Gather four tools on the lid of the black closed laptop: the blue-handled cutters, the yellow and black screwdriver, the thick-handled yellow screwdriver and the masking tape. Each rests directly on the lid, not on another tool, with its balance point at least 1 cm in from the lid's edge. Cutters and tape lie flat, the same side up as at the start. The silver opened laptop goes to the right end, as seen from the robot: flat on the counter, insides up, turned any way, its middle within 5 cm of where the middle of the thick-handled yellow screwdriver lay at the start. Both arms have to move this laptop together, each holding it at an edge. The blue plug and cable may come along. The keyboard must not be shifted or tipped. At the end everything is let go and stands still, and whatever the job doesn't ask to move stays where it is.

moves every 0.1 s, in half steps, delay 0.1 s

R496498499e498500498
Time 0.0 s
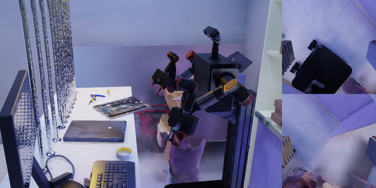C520 R524694786445583491437466570070e564697817 L546693589473596498429481568070e565676632 E500537

R482494498498498500500e493498495 L501502504
R466486497494496499500e487496490 L501502504
R450480499492494499500e480494485
R436476499492490499500e474490480
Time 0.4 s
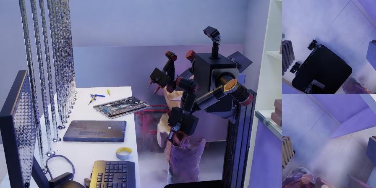C520 R520692786445583488435467569070e561696815 L546693589473596498429482568070e565676632 E500537

R425474500490488499500e469486476
R419472501490486499500e464484471
R413474503490484499500e460480468
R409478502490482501500e460476466
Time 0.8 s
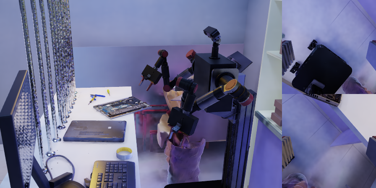C520 R504686786447582477428471563070e555693810 L546693589473596498429482568070e565676632 E500537

R409486500490478501500e460474464
R412492494492476499500e460470464
R417498489494474499500e460466466
R423504484496472499500e462466465
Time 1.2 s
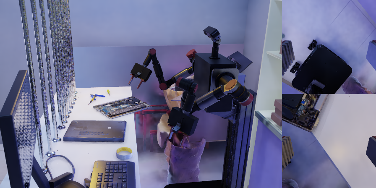C520 R485683786452580464418474551070e546687803 L546693589473596498429482568070e565676632 E500537

R430510479496470499500e466466467
R439514472496470499500e470466470
R450516467498470500500e474468470
R459516462500472502500e477472473
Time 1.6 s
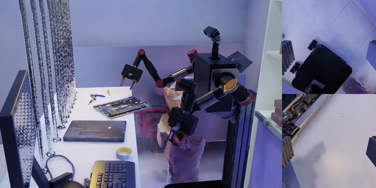C520 R471685781461579452409474531070e539680796 L546693589473596498429482568070e565676632 E500537

R467516463500476502500e483476478
R476516469500478502500e486478482
R483512476500484500500e490484487
R490508485500492500500e493490493
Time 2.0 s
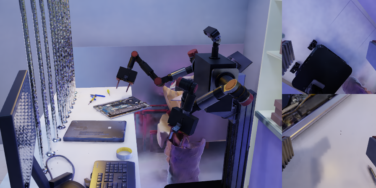C520 R465688774469578446405472514070e536676792 L546693589473596498429482568070e565676632 E500537

R497504494e498496498
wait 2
R500504500
R500504500
hold
L498498498e498500498
L493498495500502502500e499502494
L485496492497504506500e499506490
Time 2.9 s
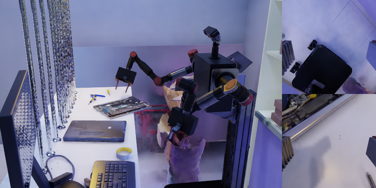C520 R464688773470578445405471512070e535675791 L546693589473596498429481568070e565676632 E500537

L478492487495506509500e498508484
L472490482494510511500e497510475
L468488480492512513500e498512469
L464484479492514515500e499512466
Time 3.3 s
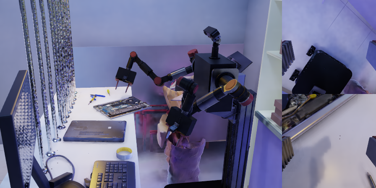C520 R464688773470578445405471512070e535675791 L541691586466594497435479573070e565678628 E500537

L460482479492516515500e497512461
L458478478490518515500e498514455
L458476480488520515500e500514452
L460476485488524515500e501514450
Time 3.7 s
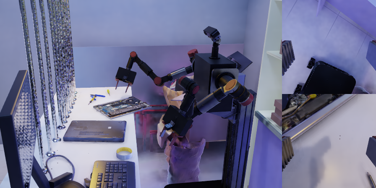C520 R464688773470578445405471512070e535675791 L532687582455589496447477582070e565680619 E500537

L463474489488526515500e503514446
L467474494488528515500e503512444
L470476498488530513500e506512442
L475478503487530508500e508510439
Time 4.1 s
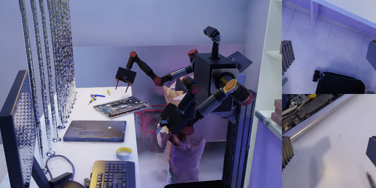C520 R464688773470578445405471512070e535675791 L525682580445584499466480592070e565683608 E500537

L483482510487532506500e508508439
L488486513487534504500e510506439
L496490516488534500500e512502437
L504496519488532498500e514500437
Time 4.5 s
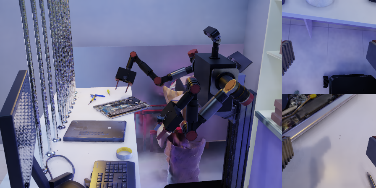C520 R464688773470578445405471512070e535675791 L521678583442581505490487599070e567684595 E500537

L512502520486532496500e516500440
L519506521487534492500e516496442
L526510520489532490500e516494444
L530514518489530489500e517494448
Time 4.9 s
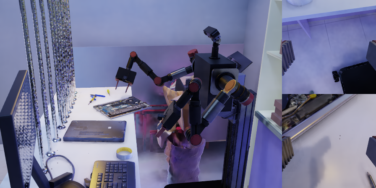C520 R464688773470578445405471512070e535675791 L524678587447584511514496599070e570684583 E500537

L536516517490530487500e517492450
L539518513492528487500e516492454
L541518509492524485500e518492458
L541518507492520485500e515490462
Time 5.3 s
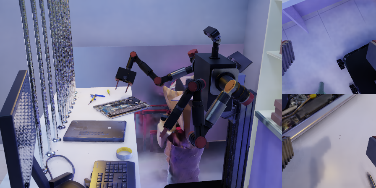C520 R464688773470578445405471512070e535675791 L532682591459590515534500594070e574683573 E500537

L540516505492518487500e515492466
L538516505494518487500e514492470
L532514502495514489500e511494475
L526510501497510492500e509494481
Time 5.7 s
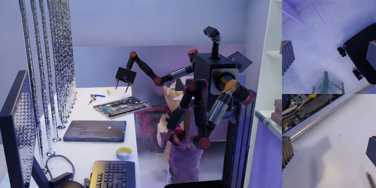C520 R464688773470578445405471512070e535675791 L540685592470594515547500589070e577681566 E500537

L520506501497508494500e506494487
L512504500499504496500e503496492
L504502501e501498496
hold
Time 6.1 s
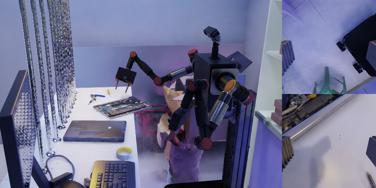C520 R464688773470578445405471512070e535675791 L543687592474595515551500586070e578680564 E500537

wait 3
B505501500
B509503499
B514504498
B517505497
B518506497
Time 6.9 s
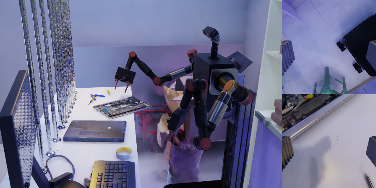C520 R462688772470578445405471512070e533675790 L541687591474595515551500586070e576680563 E500537

B518506496
B518506496
B518506496
B518506496
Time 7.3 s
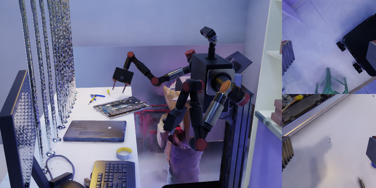C520 R458688772469578445405471513070e529675789 L536687590474595516551500586070e571680561 E500537

B518506496
B518506496
B518506496
B518506496
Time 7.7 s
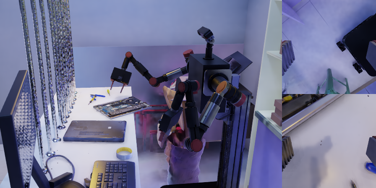C520 R454688771469578445405471513070e526675788 L531687589474595516552500586070e565680560 E500537

B518506496
B518505497
B518505497
B517505496
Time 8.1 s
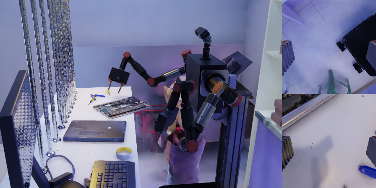C520 R450688770469578445405471514070e522675787 L526687587475595516552500585070e560680558 E500537

B517506496
B517506496
B518506496
B518506496
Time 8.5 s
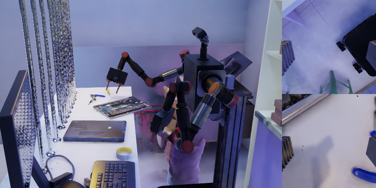C520 R447688770468578446405471515070e518675785 L520687586475595516553500585070e554680557 E500537

B518506496
B518506496
B518506496
B518506496
